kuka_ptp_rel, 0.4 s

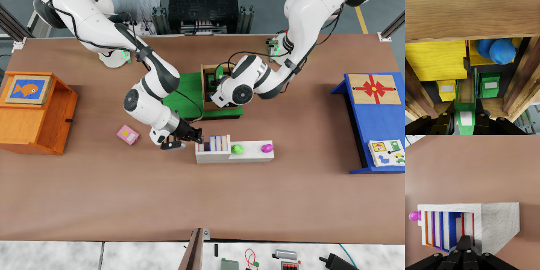R joints 19 33 22 -91 23 148 20, 601 8 226, 12 56 -82, 1 -82 -57, 0. L joints -2 23 -42 -113 -19 106 -39, 281 108 183, -64 -14 -76, 8 -99 12, 25. Camera 853 32 1049, -32 -1 -95, 0 100 -1

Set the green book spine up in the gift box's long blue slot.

R: GRIP(0.0)
L: PTP_REL {A1 -2.68, A2 -0.94, A3 0.43, A4 -0.98, A5 3.08, A6 2.60, A7 -4.27}
L: GRIP(0.0)
